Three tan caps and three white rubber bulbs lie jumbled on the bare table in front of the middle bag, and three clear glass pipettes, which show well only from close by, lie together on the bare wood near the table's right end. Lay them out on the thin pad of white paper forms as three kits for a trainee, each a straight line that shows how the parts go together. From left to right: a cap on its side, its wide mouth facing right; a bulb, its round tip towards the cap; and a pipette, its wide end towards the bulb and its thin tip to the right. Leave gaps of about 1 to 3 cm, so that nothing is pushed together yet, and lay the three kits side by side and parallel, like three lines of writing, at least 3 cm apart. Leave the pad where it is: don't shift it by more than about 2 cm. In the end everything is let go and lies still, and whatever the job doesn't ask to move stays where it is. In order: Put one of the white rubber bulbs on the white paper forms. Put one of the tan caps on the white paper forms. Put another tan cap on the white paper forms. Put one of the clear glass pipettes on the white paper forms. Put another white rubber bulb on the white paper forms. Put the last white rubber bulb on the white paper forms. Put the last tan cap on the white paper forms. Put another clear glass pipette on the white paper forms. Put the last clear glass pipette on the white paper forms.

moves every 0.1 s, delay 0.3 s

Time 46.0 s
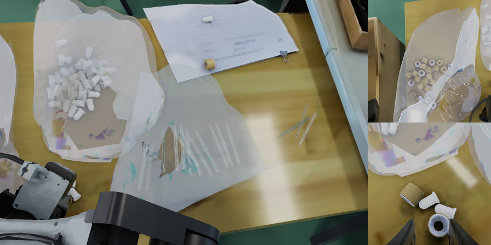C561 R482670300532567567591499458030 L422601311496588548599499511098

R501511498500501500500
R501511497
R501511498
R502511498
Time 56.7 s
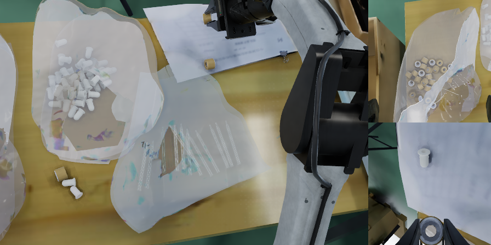C561 R544659395460583539527551418020 L422601311496588548599499511098

R481509510498499505500
R486506505499499504500
R490503504501500504500
R494499504502500504500
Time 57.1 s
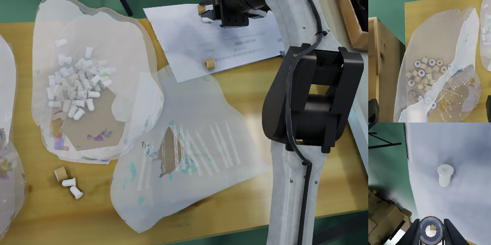C561 R541664403455582535523549416020 L422601311496588548599499511098

R495497504502500503500
R495495504502500503500
R495495504502500503500
R495495505503500503500
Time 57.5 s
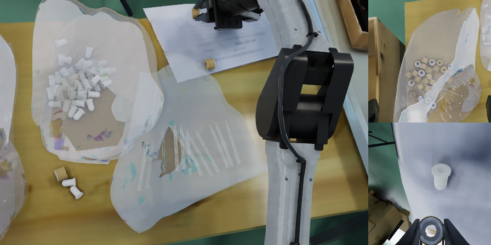C561 R539667403454583533523547415020 L422601311496588548599499511098

R495495505503500503500
R495495505503500503500
R495495505503500503500
R495495504503500503500
R495496503502499503500
R495495502502499503500
R495492503502499503500
R495492503502499503500
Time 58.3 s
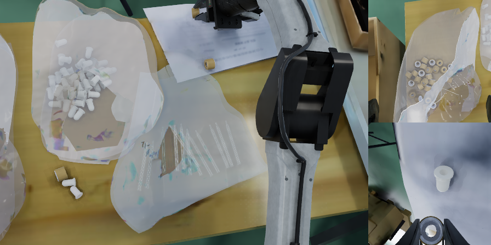C561 R539667403454582534522548415020 L422601311496588548599499511098

R495493502502499503500
R496493502502499502500
R496493502502499502500
R496493502502499502500
R496493502502499502500
R496493502502499502500
R496493502
R497494502
R498494501
R499495501
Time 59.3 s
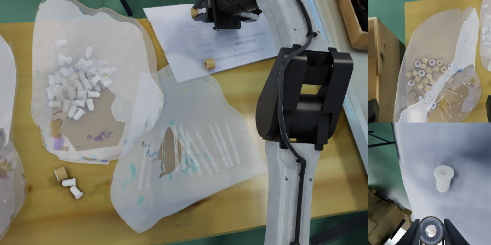C561 R539667403453582534522548415020 L422601311496588548599499511098

R499495501
R499495501
R499495501
R499495501
R499499500
R499502500500499500500
R499505500
R499506499499498500500
R499509499
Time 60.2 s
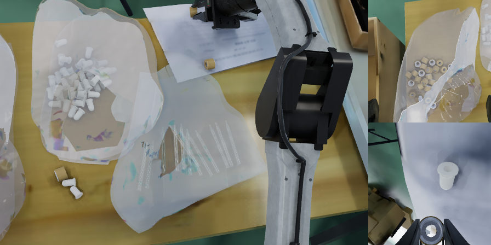C561 R538667404452581535522549416020 L422601311496588548599499511098

R499509499
R499509499
R499509499498499500500
R500509499
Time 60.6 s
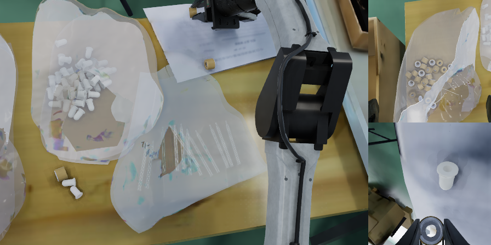C561 R538667404452581534522549416020 L422601311496588548599499511098

R499509499
R500508498
R500507498
R500507498
R500507498
R500507499
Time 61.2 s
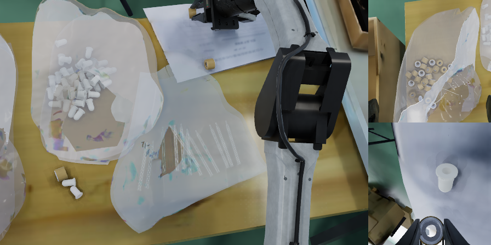C561 R538668404452581534522549416020 L422601311496588548599499511098

R500507499
R500507498
R500507498
R500507498
R500507498
R500507498
R500507498
R500507498
R500507498
R500506498
R500504498
hold
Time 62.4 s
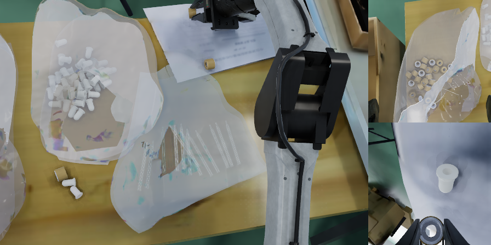C561 R538668404452581534522549415020 L422601311496588548599499511098

hold
hold
R500501500500499499514
R500501500500499499509
hold
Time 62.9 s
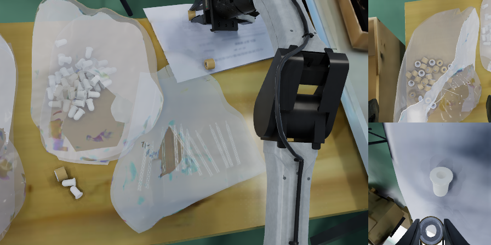C561 R538670404452581533522548415020 L422601311496588548599499511098

hold
hold
hold
hold
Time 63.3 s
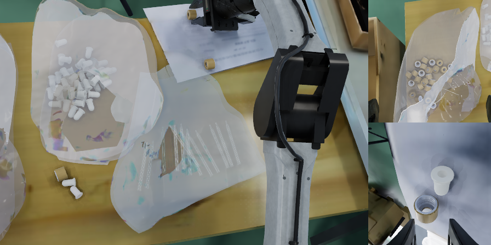C561 R538669404452581533522548415030 L422601311496588548599499511098

R505488497
R509476494501501499500
R510467492
R512458491502501501500
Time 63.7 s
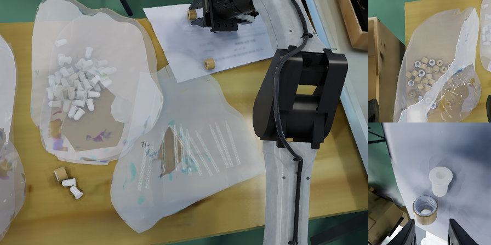C561 R537670403452582532523547415029 L422601311496588548599499511098

R514450489505501501500
R516447487507500502500
R527455477505498497500
R535463472503495492500
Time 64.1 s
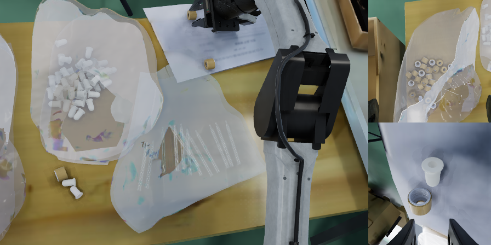C561 R538667401452582530524545414030 L422601311496588548599499511098

R544473462501489485492
R551480452500484480492
R560485440498477475500
R568486433497473472500
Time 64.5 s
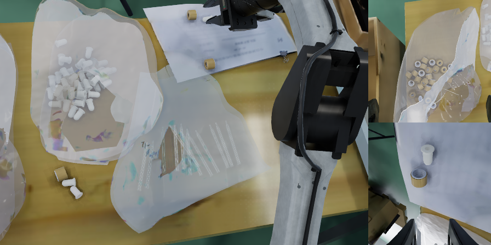C561 R544658395453583530528546416028 L422601311496588548599499511098

R573488429496468471500
R575491426494466471500
R570495428492465473500
R565498431490466475500
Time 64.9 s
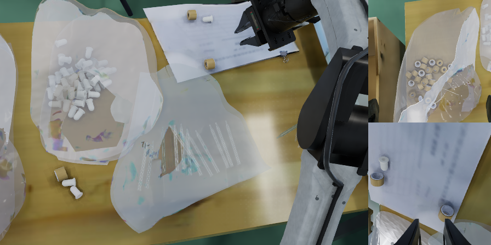C561 R561656379466592519554536423022 L422601311496588548599499511098

R556500443492469478500
R550502453494473480500
R539505464496480485500
R531508472499487489500
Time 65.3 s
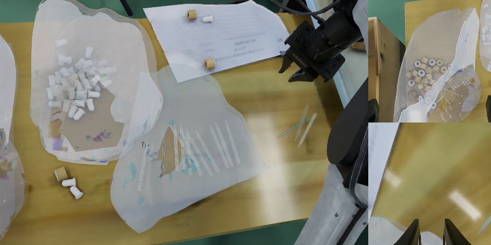C561 R582658360486599505581515443022 L422601311496588548599499511098

R516514483499492493500
R504519491499495496500
R501511497501498496500
R501505498501499497500
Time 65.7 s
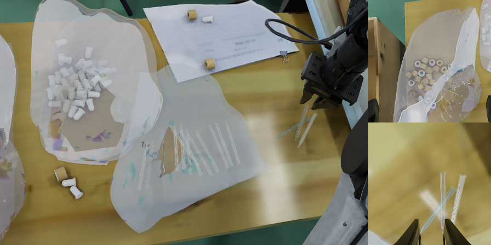C561 R593664350497600497591502459022 L422601311496588548599499511098

R502501497
R503499496
R502499495
R502499494
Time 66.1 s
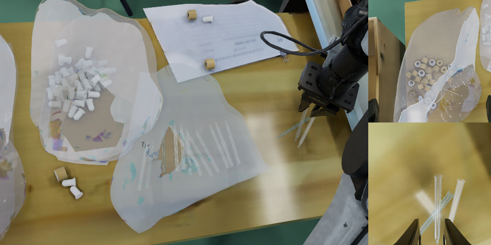C561 R593667349499600497593500462022 L422601311496588548599499511098

R502499494
R502499494
R502499494
R502499494
R502499494
R501499494
R501498495
R501496498
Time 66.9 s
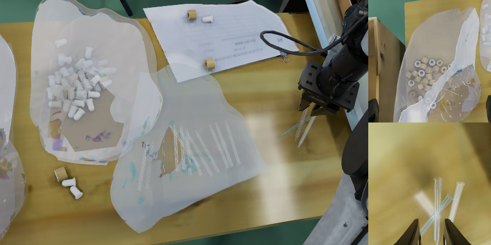C561 R594668349499600498593500463022 L422601311496588548599499511098

R501495499
R501495499
R501495499
R501495499
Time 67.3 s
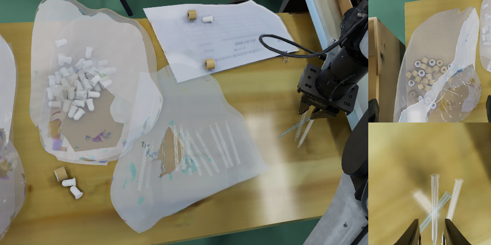C561 R594669348500600496593499463022 L422601311496588548599499511098

R501495499
R501495499
R501495500
R501495501
R501496501
R501497500
R501497500
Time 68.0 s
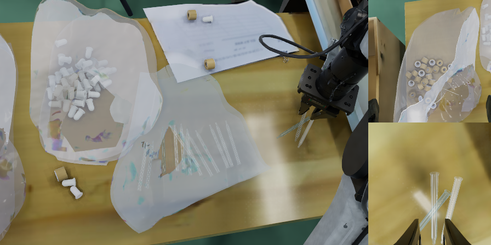C561 R594668348500600496593498463022 L422601311496588548599499511098

R505503500
R508508499
R509511499
R507509500
R506510501
R504511501
R503514499
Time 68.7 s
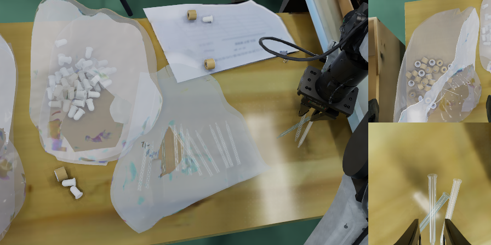C561 R594670348500600497593498463022 L422601311496588548599499511098

R503513499
R500511500
R497509501
R495509501
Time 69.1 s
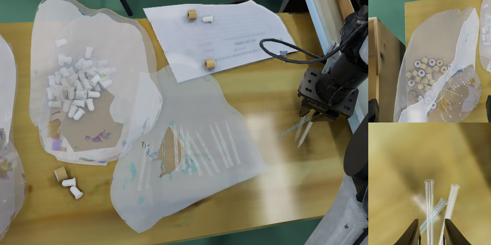C561 R595671348501600498593498463022 L422601311496588548599499511098

R497509500
R497509500
R497509500
R497509499
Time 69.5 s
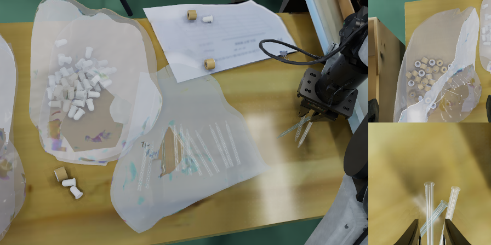C561 R595671348501600499593499463022 L422601311496588548599499511098

R498508499
R498509499
R498508499
R498508499
R498509499
R498508499
R498508499
R498508499
R498508499
R498508499
R498508499
R498507499
R498505500
R499502500
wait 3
